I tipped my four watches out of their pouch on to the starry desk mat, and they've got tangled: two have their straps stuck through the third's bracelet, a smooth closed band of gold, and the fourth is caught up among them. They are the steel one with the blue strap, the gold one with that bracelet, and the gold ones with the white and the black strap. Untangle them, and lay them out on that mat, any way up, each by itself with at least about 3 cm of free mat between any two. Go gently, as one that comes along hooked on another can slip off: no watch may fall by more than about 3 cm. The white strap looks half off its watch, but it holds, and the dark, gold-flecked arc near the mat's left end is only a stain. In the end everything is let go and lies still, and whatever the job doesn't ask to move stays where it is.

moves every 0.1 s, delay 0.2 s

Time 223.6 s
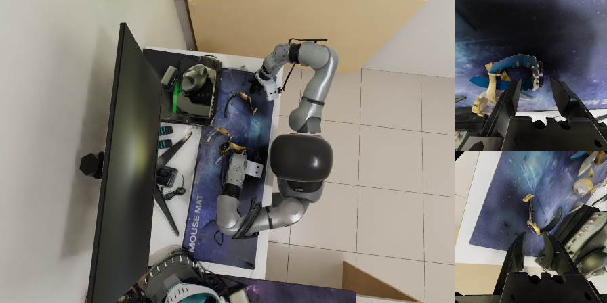C580 R524742354474595483412469463027e565667348 L506754279501600499475499403047e497694235

L500507498
L499506498
L500507498
L500507498
L500507498
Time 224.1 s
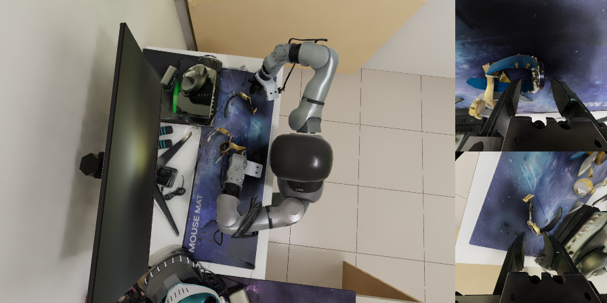C580 R524742354474595483412469463027e565667348 L506756279501600498476499403047e497694236

L500506498
L501506498
L501507498
L500507499
L500507498
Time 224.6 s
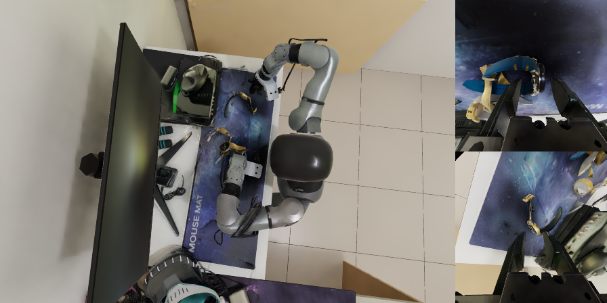C580 R524742354474595483412469463027e565667348 L506758279501600498475499403047e497695236

L500506498
L500505498
L500504498500499500460
L500503498500499500460
L501503498499500500468
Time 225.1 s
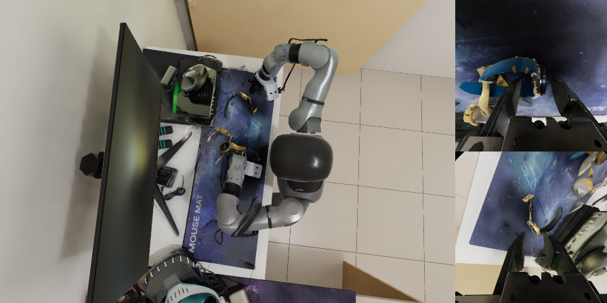C580 R524742354474595483412469463027e565667348 L506759279501600499476499403025e497695236

L500503498499500500484
L501502498499500500484
L501502498499500500484
L501502498
L501502499
L501502499
L501502499
L501502499
L501502499
L501502499
L501502499
L501500498
L501498497
L497498493
L494499488
L492500486
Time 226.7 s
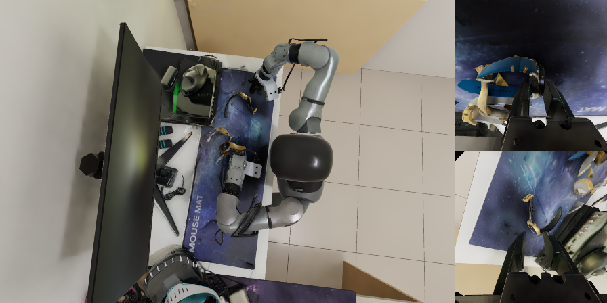C580 R524742354474595483412469463027e565667348 L505759278500600499477499403017e497695235

L491500486
L492500486
L491500485500502500490
L492500485
L491500485
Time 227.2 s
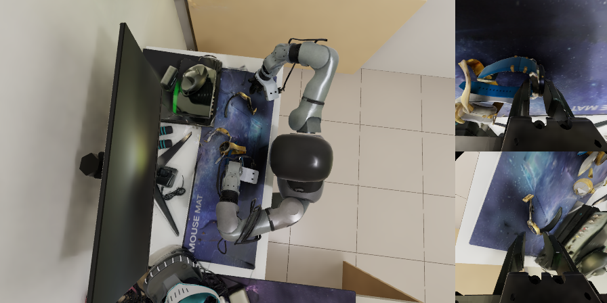C580 R524742354474595483412469463027e565667348 L502759272501600499477499403017e499694229

L493499485
L493499484
L493499484
L494498486
L495498491
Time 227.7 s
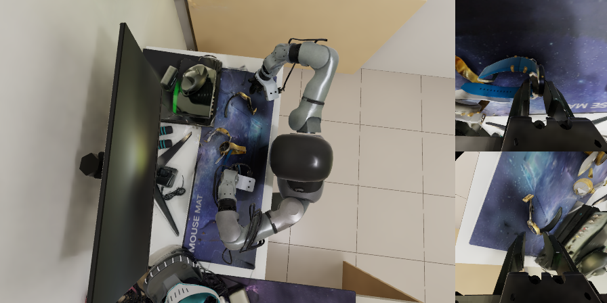C580 R524742354474595483412469463027e565667348 L499759265501600498476498403017e500692224

L496498492
L496498491
L495498489e505501490
L495498490e505502491
L495498492
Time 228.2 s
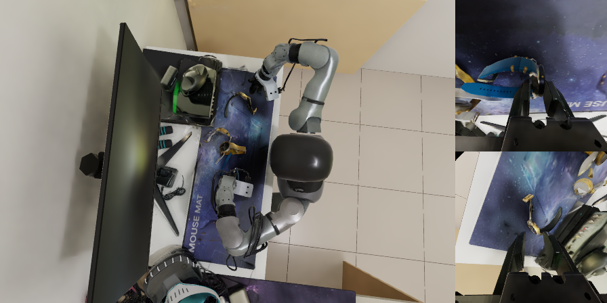C580 R524742354474595483412469463027e565667348 L497759260502600498476499403017e502691220

L495497493
L497499494
L495491489
L493484484
L494486488
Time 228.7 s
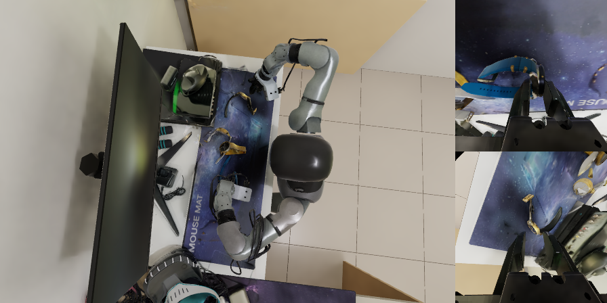C580 R524742354474595483412469463027e565667348 L496758256501600498476499403017e504691217

L499493496
L501498501
L500498501
L499498502
L499498502
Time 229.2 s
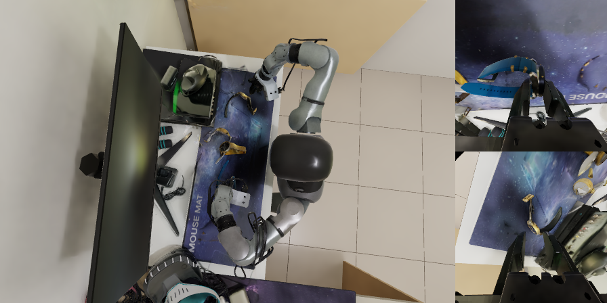C580 R524742354474595483412469463027e565667348 L494755253501600497475498403017e506689214

L500498501
hold
hold
hold
hold
L496500496499499501490
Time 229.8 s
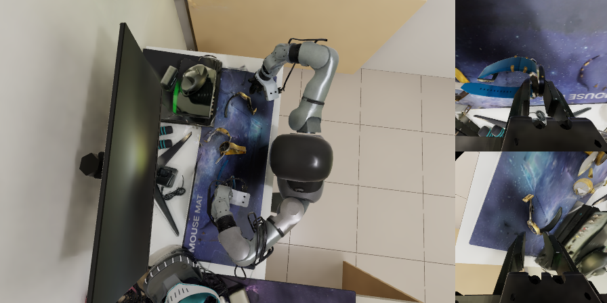C580 R524742354474595483412469463027e565667348 L493755253500600498476498403017e506689214

L493501491499497501490
L490501486499495501490
L488502484498495502490
L489503484497496502490
L490504484497496502490
L490504483498495501490
L490504483498495501490
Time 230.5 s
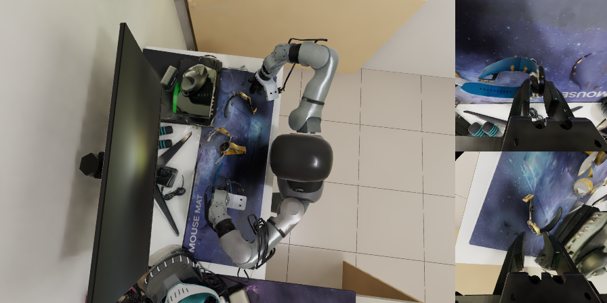C580 R524742354474595483412469463027e565667348 L489754248498600497483497402017e507688212

L491504482497495501490
L491504483497496501490
L492504484497496501490
L492504485497496501490
L493504485498496500490
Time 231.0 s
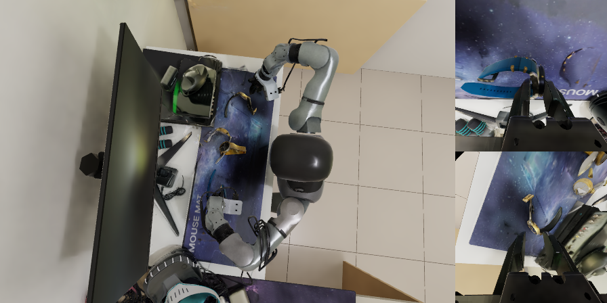C580 R524742354474595483412469463027e565667348 L485755242496600495489495401017e509688211

L494504486498496500490
L495504487498497500490
L496504489497497501490
L496504489497498500490
L497505490498497500490
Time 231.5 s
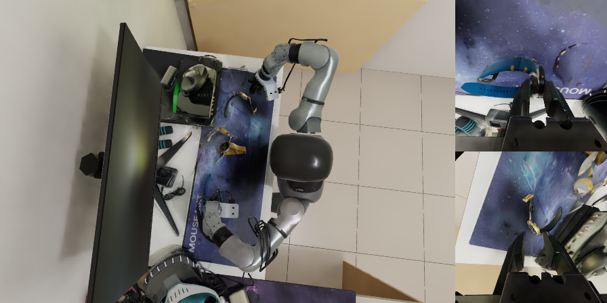C580 R524742354474595483412469463027e565667348 L482755238495600494494494400017e509688210

L497505490498497500490
L498506492
L497506491498498501490
L498506492
L498505493
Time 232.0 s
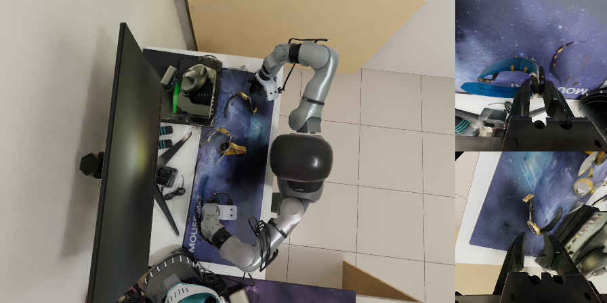C580 R524742354474595483412469463027e565667348 L481756236495600493497493400017e509688210

L498505493498498500490
L498505492497498500490
L499506493498498500490
L499505493
L498505493498498500490
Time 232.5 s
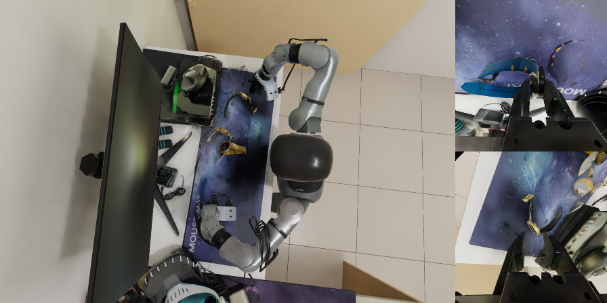C580 R524742354474595483412469463027e565667348 L480757235495600493499493400017e509689210

L498505493497498500490
L499506493497498500490
L499505493
L498505493
L499504494
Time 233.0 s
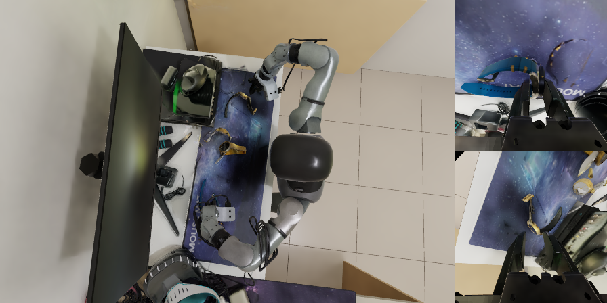C580 R524742354474595483412469463027e565667348 L479758234494599492501492400017e509689210

L500504495
L501503495
L501503495
L501503496
L501503496
L501502496
L500501498
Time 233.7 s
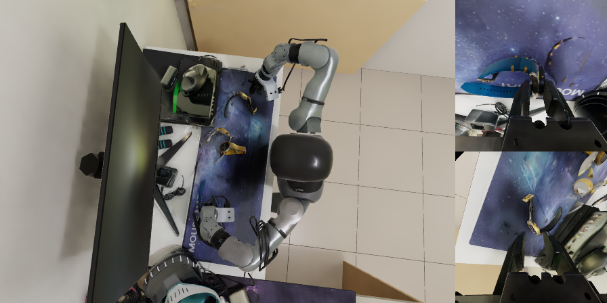C580 R524742354474595483412469463027e565667348 L479759233494599491501491400017e509690210

hold
Le502504498
Le502504498
hold
hold
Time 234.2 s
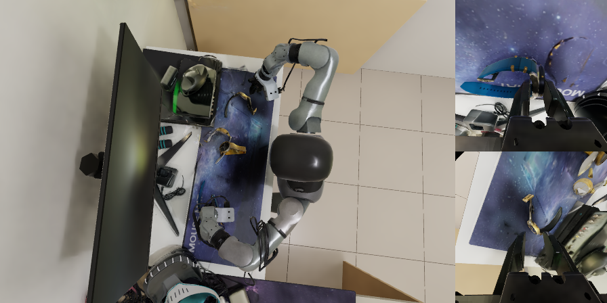C580 R524742354474595483412469463027e565667348 L478759233494599491502492400017e509690210

hold
hold
hold
hold
hold
hold
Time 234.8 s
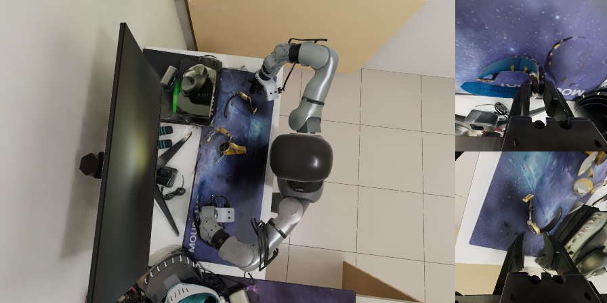C580 R524742354474595483412469463027e565667348 L479759233494599491501491400017e509691210

L501501499500499500528
L501501499500499500528
L500500502501499500521
L499499504
L499499503
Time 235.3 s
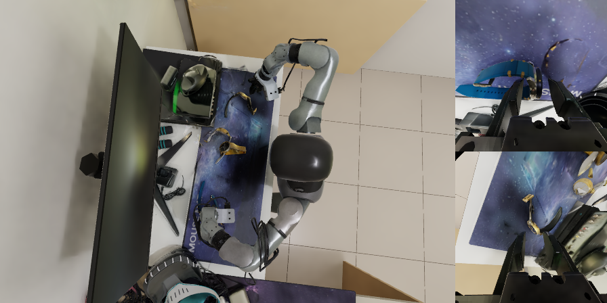C580 R524742354474595483412469463027e565667348 L479760232495599489502489401043e510690209

L499499502
L499499502
L500481503
L502463504
L504452504
L505451505
L505469504
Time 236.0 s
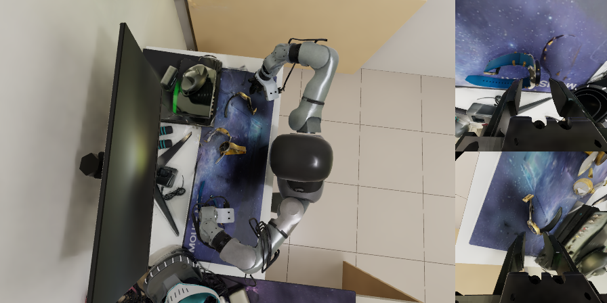C580 R524742354474595483412469463027e565667348 L478749232493599489503489401043e511687209

L504487503
L503498501
hold
hold
hold
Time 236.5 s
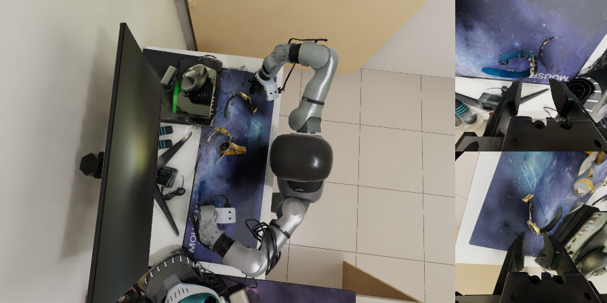C580 R524742354474595483412469463027e565667348 L479741233494599490502490401043e512684208

hold
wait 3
L499502504501502501500e499501501
L499506516504508501500e495505503
L499512532509515502500e490511507
L501517550515523502500e485518512
